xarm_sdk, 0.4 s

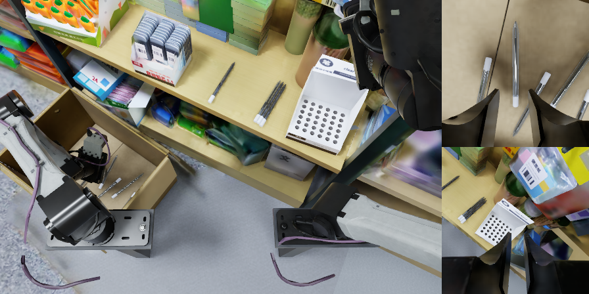R 178 -204 809, 90 -2 -44, 16 -92 37, 15. L 260 389 74, 52 -19 -83, -34 -94 0, 36. Camera -116 -5 1154, 39 -2 -92, -1 -100 1
right.set_servo_cartesian([178.0, -204.5, 809.0, 140.0, -54.9, 44.2])
right.set_gripper_position(148)
left.set_servo_cartesian([259.7, 388.6, 73.6, -180.0, -33.6, -20.2])
left.set_gripper_position(349)

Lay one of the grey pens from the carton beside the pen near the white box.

right.set_servo_cartesian([176.6, -204.0, 811.9, 140.4, -56.0, 44.8])
right.set_gripper_position(143)
left.set_servo_cartesian([251.3, 380.8, 69.4, -181.9, -33.5, -19.0])
left.set_gripper_position(344)
